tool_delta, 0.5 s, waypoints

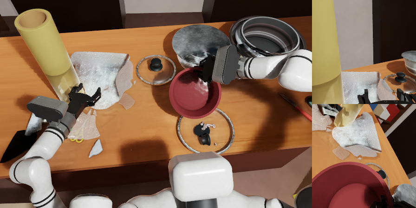R 142 591 536, -55 63 55, 17 -55 82, 10. L -232 633 483, 23 25 94, 97 4 -25, 62. Camera 816, 0 83 55, 100 0 0

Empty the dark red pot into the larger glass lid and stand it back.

R514492562508490539490
